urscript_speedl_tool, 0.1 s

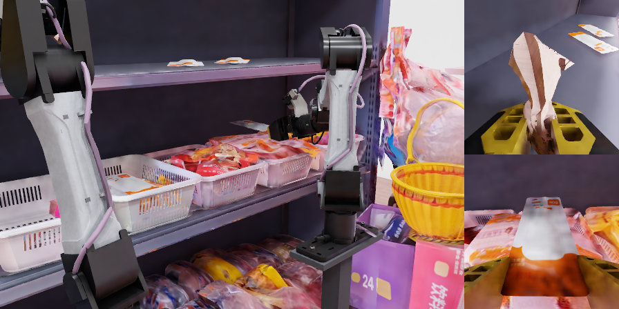R 138 256 1292, -67 30 68, 71 2 70, 75. L -390 8 886, 27 35 90, 96 -2 -28, 13. Camera 412, 0 25 97, 100 0 0

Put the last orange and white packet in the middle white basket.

speedl(in_tool([0.004, 0.002, -0.001, 0.00, 0.00, 0.00]), a=5) # right
rq_move(58) # right
speedl(in_tool([0.000, 0.000, 0.000, 0.00, 0.00, 0.00]), a=5) # left
rq_move(233) # left
